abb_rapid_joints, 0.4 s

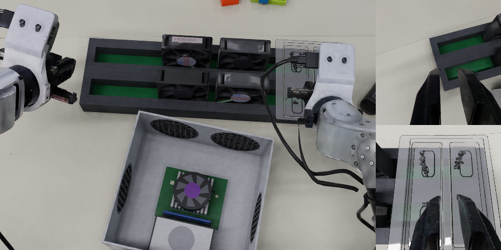R joints -45 -29 12 5 71 61 -48, 403 -153 63, 70 -2 -71, -2 -100 1, 17. L joints -56 66 -18 5 -76 70 4, 385 219 154, 69 -23 -69, -31 -95 1, 17. Camera 89 35 721, 34 1 -94, 4 -100 0
T_ROB_R: MoveAbsJ [-45.0,-29.5,12.3,5.3,70.5,60.7,-47.8], vmax, fine, tool0;
T_ROB_R: g_MoveTo 17.4;
T_ROB_L: MoveAbsJ [-55.9,66.3,-17.7,5.0,-75.9,69.8,3.8], vmax, fine, tool0;
T_ROB_L: g_MoveTo 17.0;

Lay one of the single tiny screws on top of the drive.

T_ROB_R: MoveAbsJ [-46.6,-27.9,6.1,2.5,85.8,72.9,-62.9], vmax, fine, tool0;
T_ROB_R: g_MoveTo 17.2;
T_ROB_L: g_MoveTo 17.8;
